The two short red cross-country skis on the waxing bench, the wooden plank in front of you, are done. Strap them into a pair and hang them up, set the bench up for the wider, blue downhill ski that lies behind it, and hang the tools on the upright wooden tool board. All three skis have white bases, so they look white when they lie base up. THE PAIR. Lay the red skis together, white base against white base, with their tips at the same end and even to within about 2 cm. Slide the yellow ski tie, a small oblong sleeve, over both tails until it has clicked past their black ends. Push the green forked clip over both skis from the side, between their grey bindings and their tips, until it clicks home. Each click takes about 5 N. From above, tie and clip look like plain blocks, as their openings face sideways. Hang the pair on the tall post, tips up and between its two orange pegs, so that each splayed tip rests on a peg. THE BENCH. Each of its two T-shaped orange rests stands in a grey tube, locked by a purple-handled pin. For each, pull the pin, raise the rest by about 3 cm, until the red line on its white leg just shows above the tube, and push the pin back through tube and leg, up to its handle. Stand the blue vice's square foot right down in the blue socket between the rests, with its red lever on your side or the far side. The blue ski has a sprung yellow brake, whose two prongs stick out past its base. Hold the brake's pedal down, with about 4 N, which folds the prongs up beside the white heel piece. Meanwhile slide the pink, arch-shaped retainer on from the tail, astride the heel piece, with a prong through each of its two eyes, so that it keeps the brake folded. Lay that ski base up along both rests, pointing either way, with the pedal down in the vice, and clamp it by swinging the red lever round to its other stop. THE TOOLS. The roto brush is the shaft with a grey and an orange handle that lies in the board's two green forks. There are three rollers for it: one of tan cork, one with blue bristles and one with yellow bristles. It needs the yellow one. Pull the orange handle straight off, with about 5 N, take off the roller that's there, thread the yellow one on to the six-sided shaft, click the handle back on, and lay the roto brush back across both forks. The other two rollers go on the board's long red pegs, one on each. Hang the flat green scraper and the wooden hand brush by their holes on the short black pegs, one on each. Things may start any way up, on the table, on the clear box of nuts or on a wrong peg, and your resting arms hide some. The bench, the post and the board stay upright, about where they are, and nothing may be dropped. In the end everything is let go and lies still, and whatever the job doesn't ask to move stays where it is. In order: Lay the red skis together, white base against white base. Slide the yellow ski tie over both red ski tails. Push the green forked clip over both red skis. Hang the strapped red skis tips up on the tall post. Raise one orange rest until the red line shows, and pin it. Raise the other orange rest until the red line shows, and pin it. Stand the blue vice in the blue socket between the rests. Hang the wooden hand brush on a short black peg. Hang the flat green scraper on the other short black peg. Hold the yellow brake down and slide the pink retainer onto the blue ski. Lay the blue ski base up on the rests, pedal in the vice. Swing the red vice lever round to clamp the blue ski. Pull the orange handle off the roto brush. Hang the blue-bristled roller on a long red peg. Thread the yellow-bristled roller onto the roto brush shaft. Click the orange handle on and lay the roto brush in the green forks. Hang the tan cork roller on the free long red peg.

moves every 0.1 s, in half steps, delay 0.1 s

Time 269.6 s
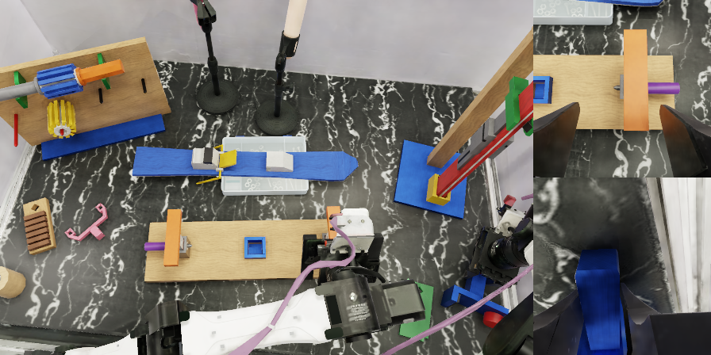C565 R617719292506599513589501455028 L532682301501553584600499500076

R481392506504506502490 L458384469471510457500
R451392498501512510490 L461408474470510463500
R429398492500516516490 L467432478470510471500
R406412491497518523490 L475454477471510477500
R394422488495518529490 L479468474472510483500
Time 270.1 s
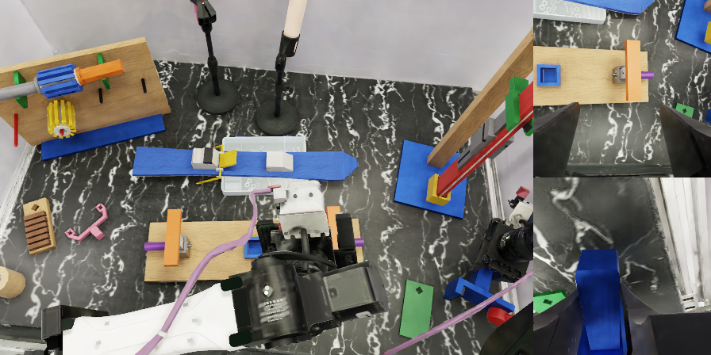C565 R613708293503599512586504449028 L521655296519560577596472497076

R392426488494518531490 L475468473472512485500
R392424490496520531490 L471460473472510485500
R419432493497516523490 L480474480479508488500
R415430494497516525490 L489484489481506490500
R409430495497516527490 L502494496485506492500
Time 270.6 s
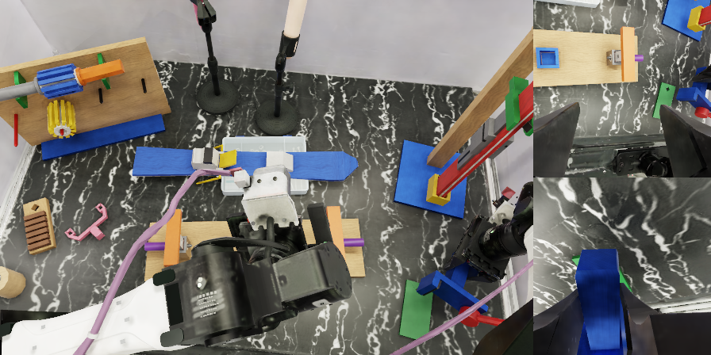C565 R597702292488599507579514440028 L515645292529566569593462497076

R395426494496518531490 L506502503485506492500
R411432492497514527490 L508504503487506493500
R407428493497516529490 L515512506489506495500
R405428493496518531490 L521520510492506497500
R390424493494520533490 L528532515494506499500
